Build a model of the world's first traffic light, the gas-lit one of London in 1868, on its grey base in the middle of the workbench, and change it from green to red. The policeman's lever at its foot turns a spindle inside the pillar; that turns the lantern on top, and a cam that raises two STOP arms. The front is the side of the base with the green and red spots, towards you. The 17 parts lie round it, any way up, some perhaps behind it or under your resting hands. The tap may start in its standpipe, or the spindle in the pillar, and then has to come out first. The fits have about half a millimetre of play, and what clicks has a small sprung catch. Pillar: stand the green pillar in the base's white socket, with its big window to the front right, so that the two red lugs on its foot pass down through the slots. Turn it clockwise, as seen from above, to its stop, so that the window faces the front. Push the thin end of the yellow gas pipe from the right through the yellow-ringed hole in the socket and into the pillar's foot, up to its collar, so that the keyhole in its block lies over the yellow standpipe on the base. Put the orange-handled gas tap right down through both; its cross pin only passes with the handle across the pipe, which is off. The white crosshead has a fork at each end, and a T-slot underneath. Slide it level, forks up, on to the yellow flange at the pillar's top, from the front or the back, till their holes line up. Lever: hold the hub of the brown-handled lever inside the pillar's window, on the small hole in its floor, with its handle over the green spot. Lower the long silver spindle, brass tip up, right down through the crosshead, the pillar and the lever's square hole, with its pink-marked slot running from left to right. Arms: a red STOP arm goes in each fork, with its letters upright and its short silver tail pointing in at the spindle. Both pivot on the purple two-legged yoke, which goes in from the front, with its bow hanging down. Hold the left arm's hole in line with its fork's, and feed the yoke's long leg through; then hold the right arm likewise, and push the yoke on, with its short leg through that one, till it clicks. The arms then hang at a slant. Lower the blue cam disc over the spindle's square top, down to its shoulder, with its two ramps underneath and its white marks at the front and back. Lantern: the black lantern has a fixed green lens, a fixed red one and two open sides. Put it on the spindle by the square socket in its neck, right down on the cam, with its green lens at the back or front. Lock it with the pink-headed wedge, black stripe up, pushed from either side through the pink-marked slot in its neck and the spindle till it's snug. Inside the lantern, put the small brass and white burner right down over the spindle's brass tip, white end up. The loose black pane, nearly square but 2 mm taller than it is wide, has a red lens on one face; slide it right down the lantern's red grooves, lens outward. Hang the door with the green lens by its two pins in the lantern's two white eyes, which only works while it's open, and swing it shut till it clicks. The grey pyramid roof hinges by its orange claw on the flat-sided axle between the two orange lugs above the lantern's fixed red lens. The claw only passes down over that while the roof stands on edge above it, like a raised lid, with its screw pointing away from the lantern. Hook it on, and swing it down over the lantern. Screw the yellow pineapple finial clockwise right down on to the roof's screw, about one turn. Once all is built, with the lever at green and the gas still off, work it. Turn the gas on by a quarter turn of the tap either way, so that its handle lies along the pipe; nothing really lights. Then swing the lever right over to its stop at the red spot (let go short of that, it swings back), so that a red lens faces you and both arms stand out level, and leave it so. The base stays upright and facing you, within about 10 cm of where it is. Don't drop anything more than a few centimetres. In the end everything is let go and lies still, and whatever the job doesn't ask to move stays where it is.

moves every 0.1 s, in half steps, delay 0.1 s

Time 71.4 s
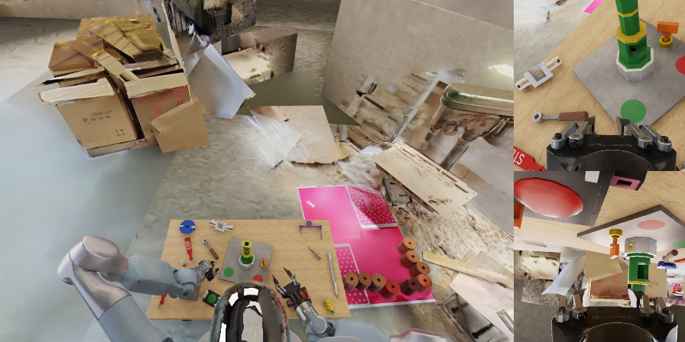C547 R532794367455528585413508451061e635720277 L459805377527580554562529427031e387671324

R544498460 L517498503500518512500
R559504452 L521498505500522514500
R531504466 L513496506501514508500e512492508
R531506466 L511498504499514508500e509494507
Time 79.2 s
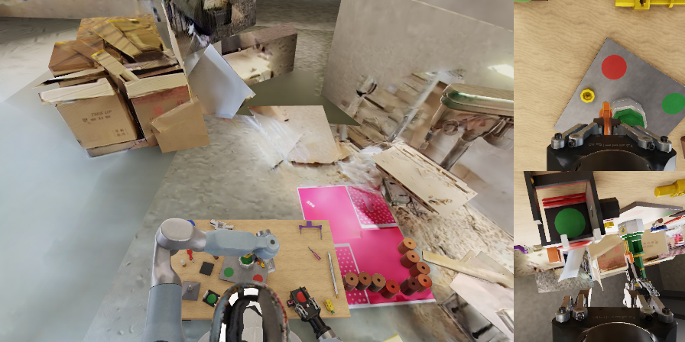C547 R549791346453510588413477456049e627720231 L508799382492597524405499470009e433690351

R491500493489504510500e475508462 L468466477
R487506494484506513500e467508449 L457462471
R489500496482508515500 L448456468
R494498499489504508500 L468468477
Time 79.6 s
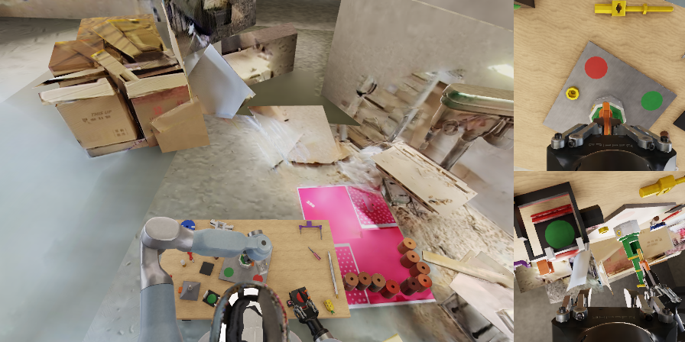C547 R548792345455514588414465462049e623721224 L499792377492597524405499470009e424684349

R492498499487504506500e474504464 L463474476e469460485
R492506499481506507500e468506457 L450472468e458452479
R488498500481508509500 L438468468
R492498503489504506500 L461478474
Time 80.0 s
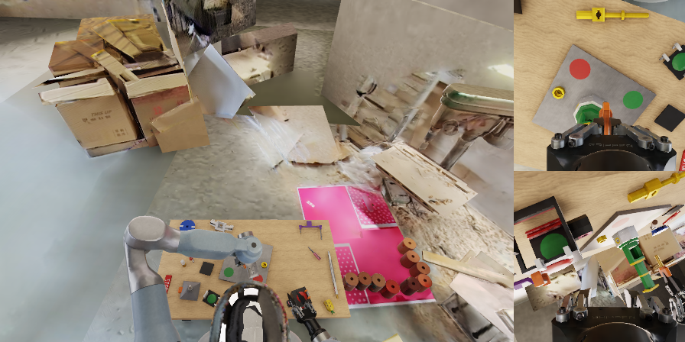C547 R546794344457523587415457470049e619721219 L490786371492597524405500470009e415677345

R488500502481504509500 L484490488
R486510500469508511500e502494498 L495498497e506480499
R478504500467508512500e500500498 L496500499e510478500
R478504500467510512500
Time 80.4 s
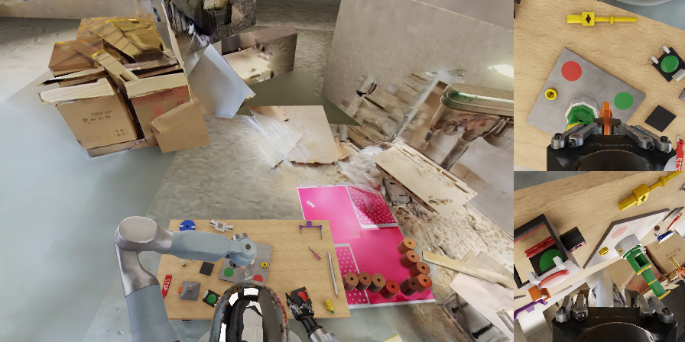C547 R544797344460536584417447483049e620720219 L487785369492597524404500470009e412674343

R478502502469510511500
R479500506470508513500
R481502505468508513500
R481502505469508511500
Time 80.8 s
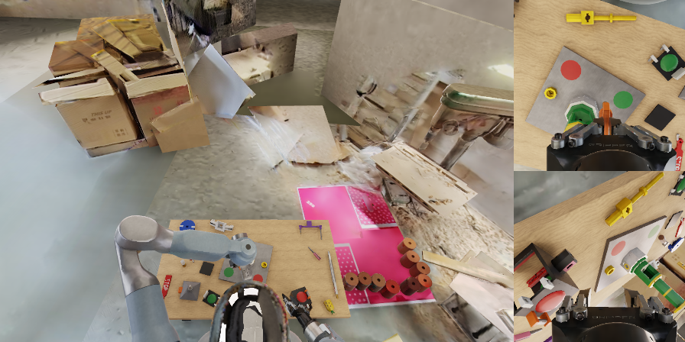C547 R540800343461554575422438504049e619723220 L487784369492597524404500470009e412672343

R479502506469508511500 Le508484501
R479504506469508511500 Le510484500
R481502507469508511500
R481504507469510511500
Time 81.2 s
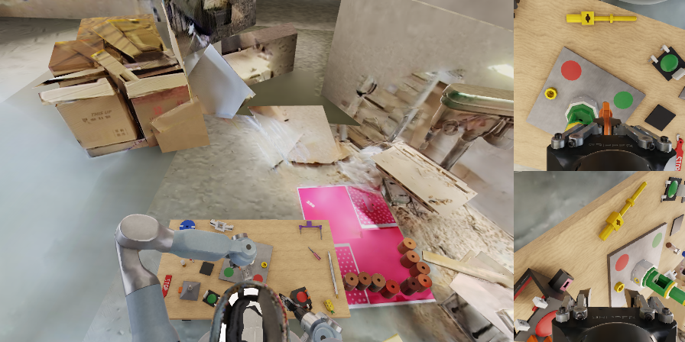C547 R536803342461568562428435525049e618730225 L487784369492597524404500470009e413670343

R481504509469510511500
R476506504467508512500
R481508505469508511500
R483510505469508511500
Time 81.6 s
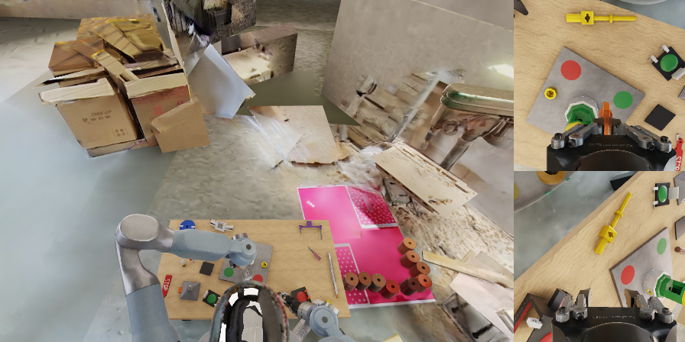C547 R533805342458578546436439546049e615741232 L487784369492597524404500470009e413670343

R484514503467508512500
R483512505467508512500
R485514505467510510500
R485514505467510510500
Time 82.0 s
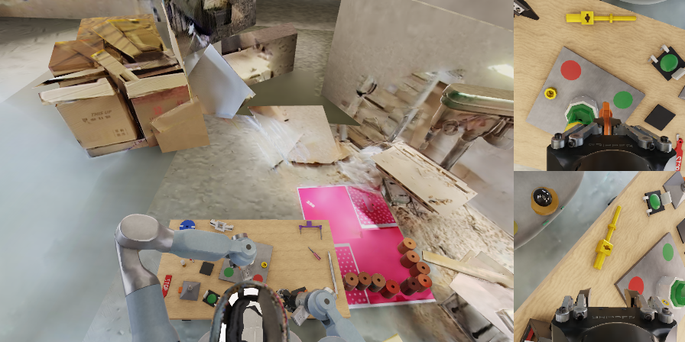C547 R529808341453584528445447565049e612750243 L487784369492597524404500470009e413670343

R482514503465508510500 Le506490501
R485514505465508510500e504514570 Le506490501
R485514505467510512500e513502569
R490518502467510510500
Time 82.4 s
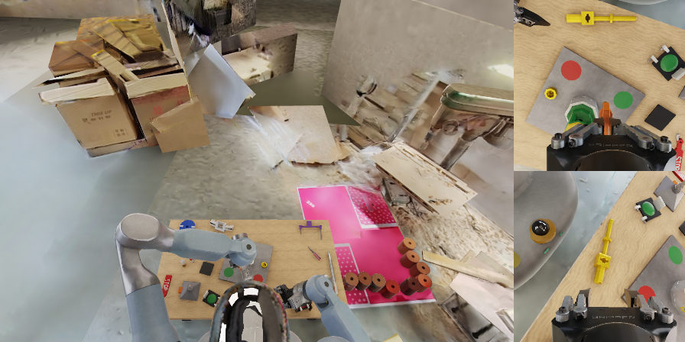C547 R524810341447584510454461580049e609755256 L487784369492597524404500470009e414669343

R488518498465508510500
R484516501465508510500e506498562
R486516502467508510500e516488562
R494516503473506507500
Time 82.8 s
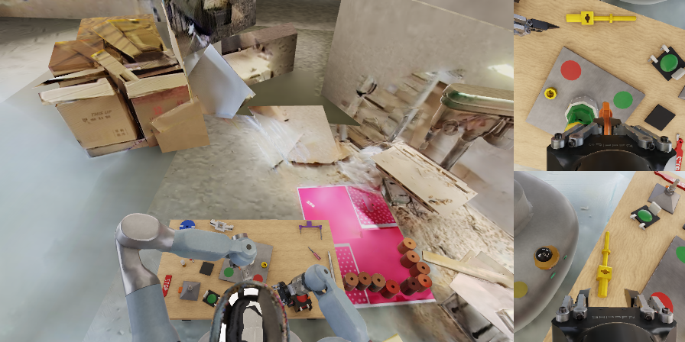C547 R521813340440580493462479590049e609756266 L487784369492597524404500470009e414669343

R494514499476506504500
R496508499488504502500e519482529
R494506499488502504500e530472532
R497508496484502503500
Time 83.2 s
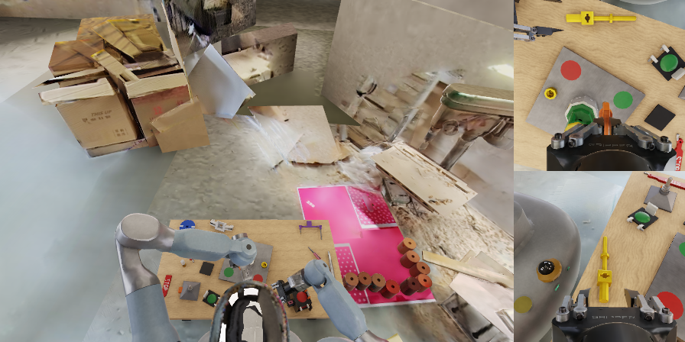C547 R519815341436576485466490593049e611755273 L487784369492597524404500470009e414669343

R494510499483504505500
R493508497483504505500e509488531
R498506498488502502500e514482526
R504506501
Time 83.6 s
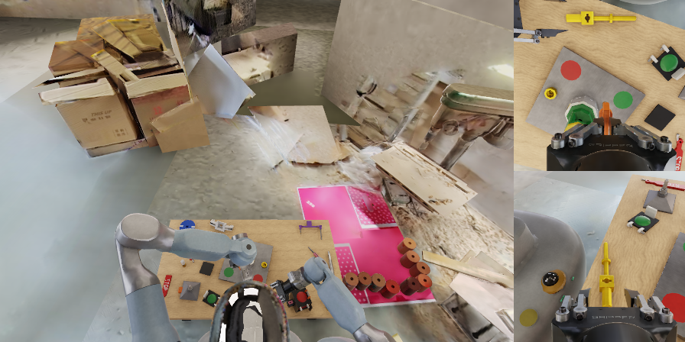C547 R517816340433571478468499595049e612753278 L487784369492597524404500470009e414669343

hold
hold
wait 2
R485516494
R474530490
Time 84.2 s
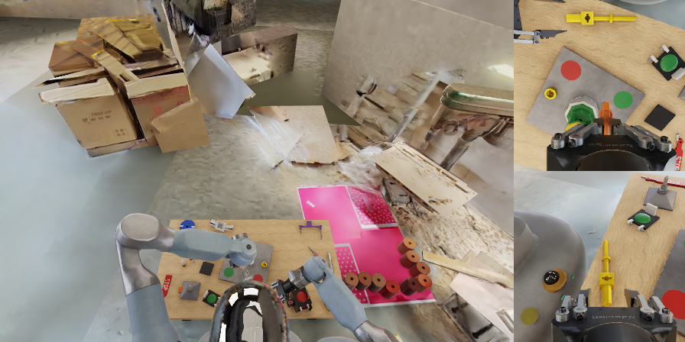C547 R517817340434571477468500595049e613752280 L487784369492597524404500470009e414669343

R478526489e504494510
R482522491e510488512
R487522496502500498500
R487518494
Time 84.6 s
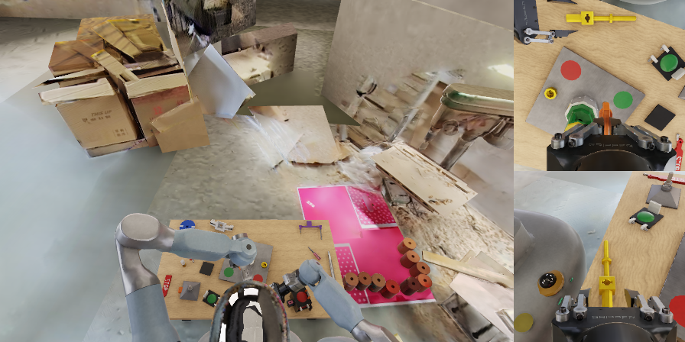C547 R513822339434571477468500595049e612753282 L487784369492597524404500470009e414669343

R489514496
R489514494e503494508
R491514493e506492509
R498508498
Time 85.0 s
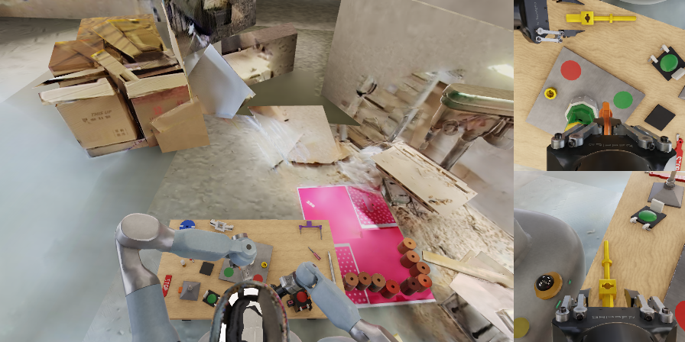C547 R510825338434571478468500595049e611753282 L487784369492597524404500470009e414669343

R498506500
R494508499
R491510497
R491510497
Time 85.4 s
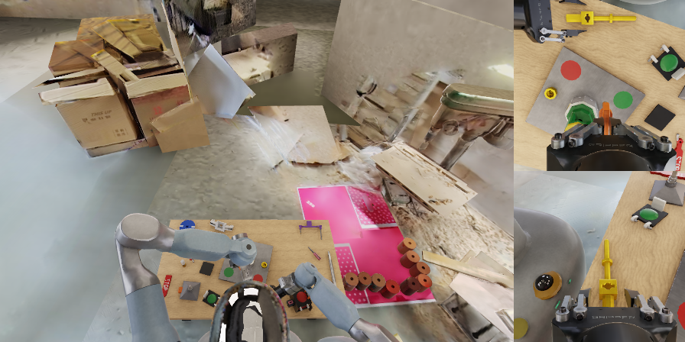C547 R509826337434571478468500595049e611753283 L487784369492597524404500470009e414669343

R496506499502500500461e505494505
R500504498502500500461e507492505
R502500500500500500471
R500498500500500500484
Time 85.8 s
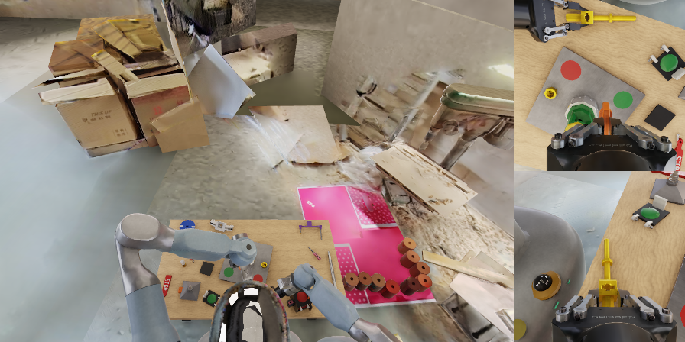C547 R508827337434572478468500595026e612753284 L487784369492597524404500470009e414669343

R500498502500500500484
R500500500500498500484
hold
hold
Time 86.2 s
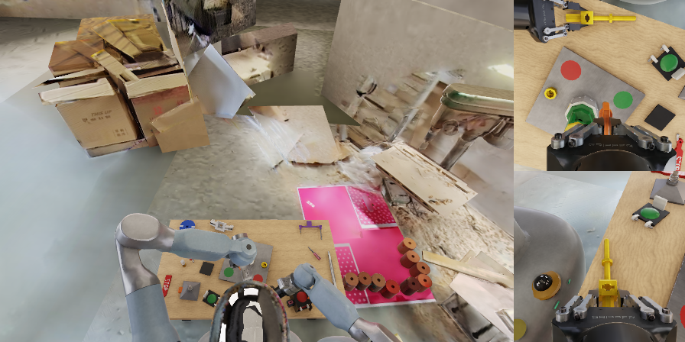C547 R508827337434572478468500595026e612752284 L487784369492597524404500470009e414669343

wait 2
R503474504500502500490
R503448506
R516448534502510502490
R528464556502518502490
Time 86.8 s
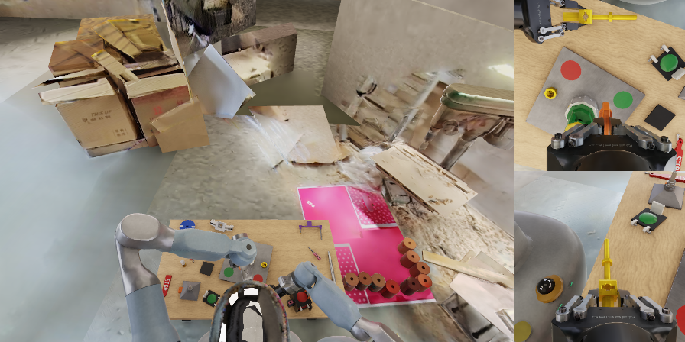C547 R509822338433571478470501595026e613751284 L487784369492597524404500470009e414669343

R537476567502522500490
R523486539502512500490
R523490541502514500490
R530490556500520500490
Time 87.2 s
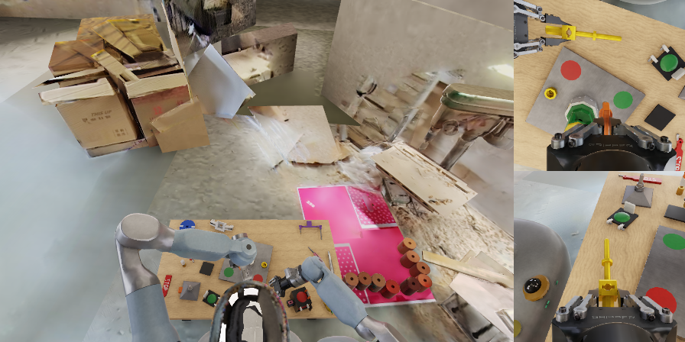C547 R514817347431571486480500598026e615749284 L487784369492597524404500470009e414669343

R542490568500522500490
R528494548500514500490
R529498550502516500490
R532500560500520502490
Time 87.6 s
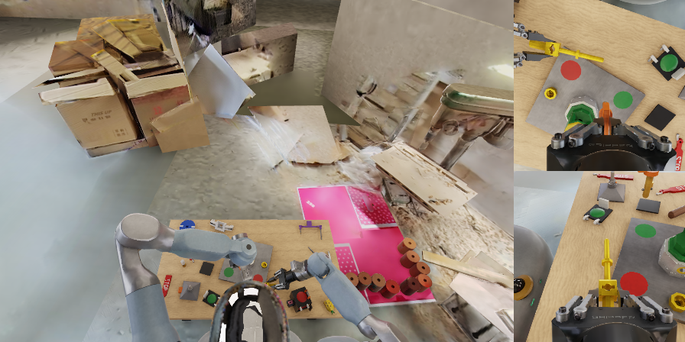C547 R520816358430571495492500600026e616748284 L487784369492597524404500470009e414669343

R540502568500524500490
R528502548500518500490
R526502544502514500490
R527506550500516500490
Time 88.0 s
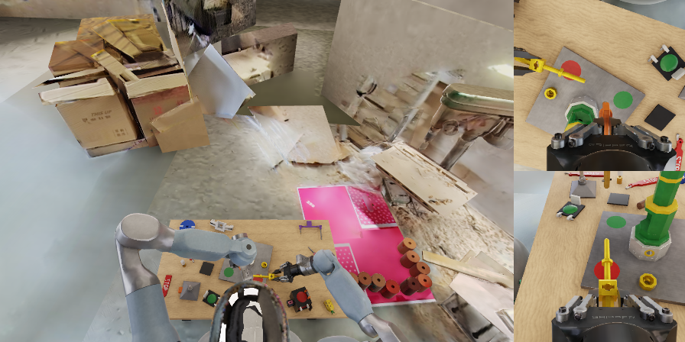C547 R526816368430571504505500600026e616748284 L487784369492597524404500470009e414669343

R529506552500518500490
R523504543500514502490
R519504531500510500490
R512502522502508500490
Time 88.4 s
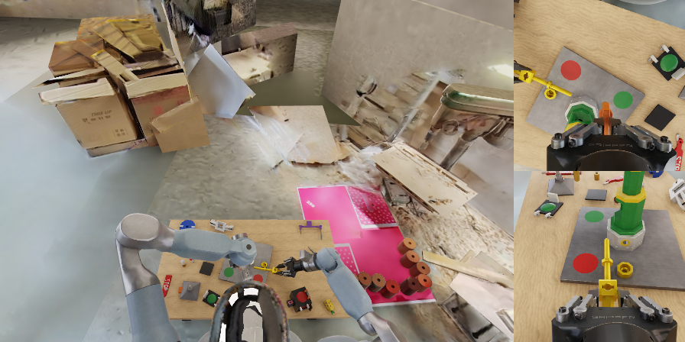C547 R530818376430571510515500599026e615749285 L487784369492597524404500470009e414669343

R505504519502506500490
R501508516
R501508516500504500490
R500508514500506500490
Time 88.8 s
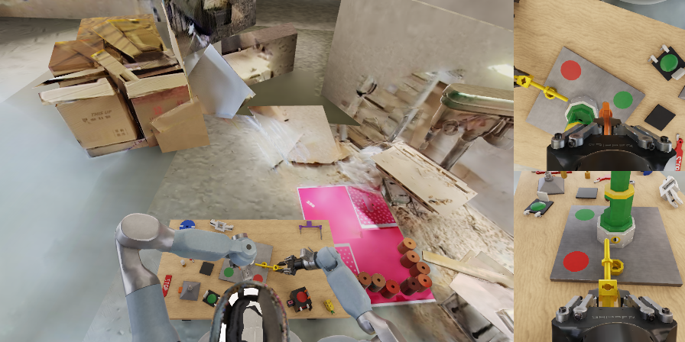C547 R531819380431571513518500598026e614750286 L487784369492597524404500470009e414669343

R500508512
R500508512
R502508514500504500490
R502506510
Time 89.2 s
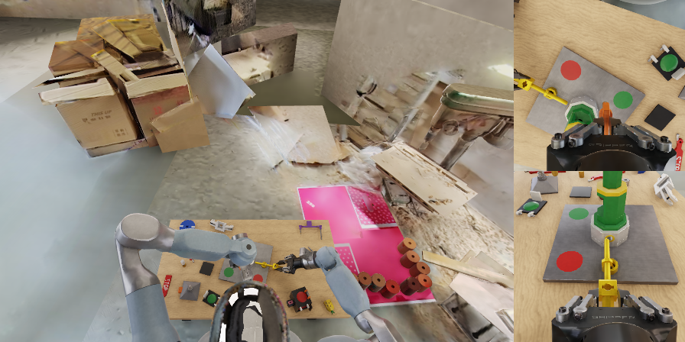C547 R531820382431571514520500598026e612751287 L487784369492597524404500470009e414669343

R501502504
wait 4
R499498504
R499498504
R499498504502500500490
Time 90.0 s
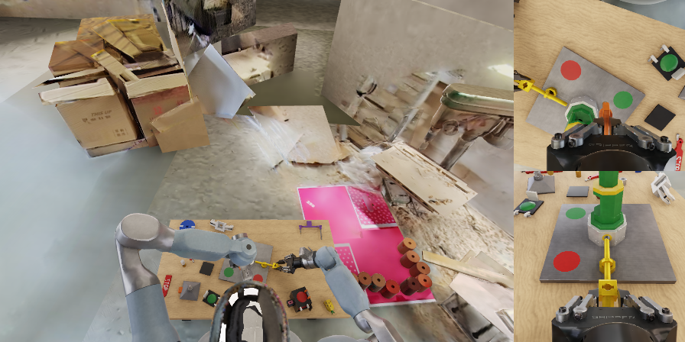C547 R531821383431571515521500598026e612751287 L487784369492597524404500470009e414669343

R496500503
R492500501
R492500501
R492500501
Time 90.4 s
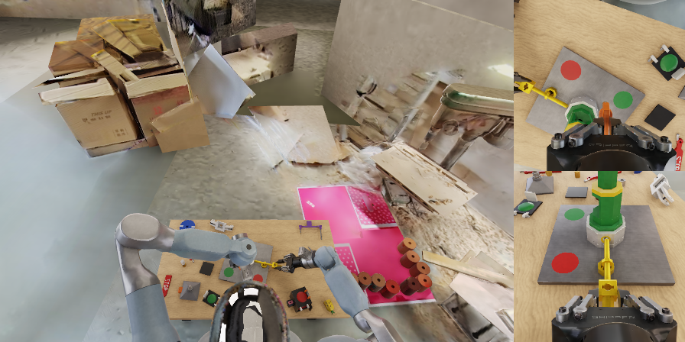C547 R530821384431571516522499598026e611752288 L487784369492597524404500470009e414669343

R490500504
R486500502
R487498504
R487498504
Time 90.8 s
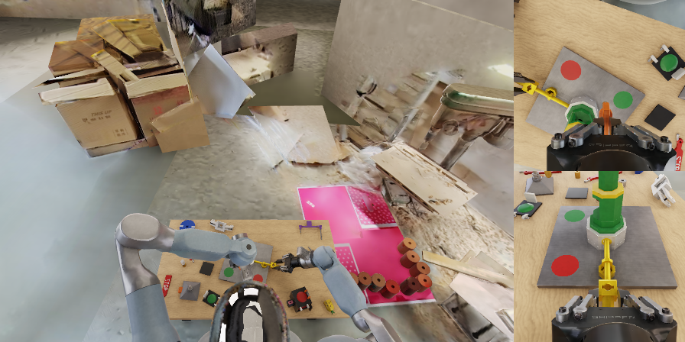C547 R528821384431571515521500598026e611752288 L487784369492597524404500470009e414669343

R487498504
R487498504
R487498504
R487498504
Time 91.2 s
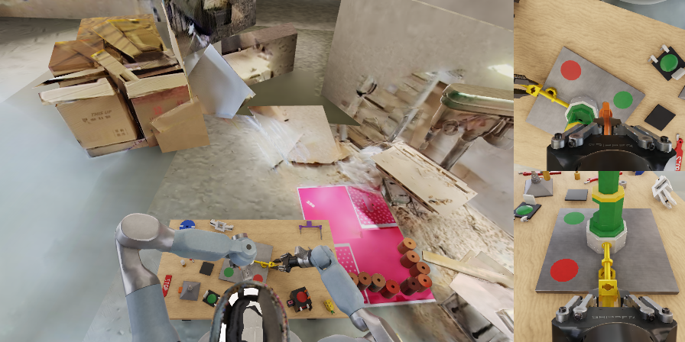C547 R526821384431571515522500598026e609753289 L487784369492597524404500470009e414669343

R487498504
R487498504
R490498504
R490498504
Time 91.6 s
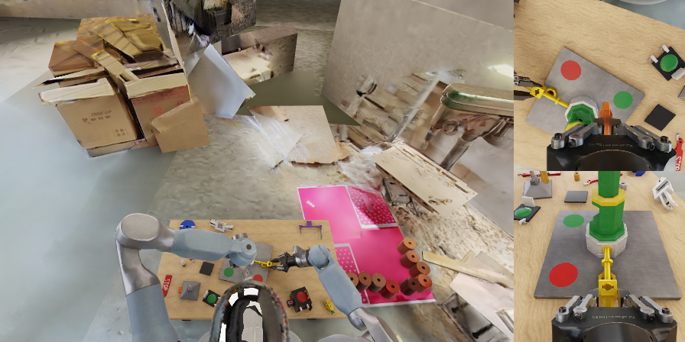C547 R523821385431571515522500598026e608754290 L487784369492597524404500470009e414669343

R488498504
R485498507
R485498507
R487498504
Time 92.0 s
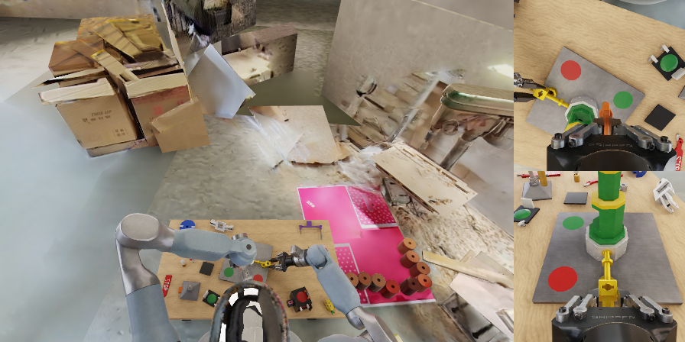C547 R521821385431571515521500598026e607754291 L487784369492597524404500470009e414669343

R488498504
R487498504
R487498506
R487498506
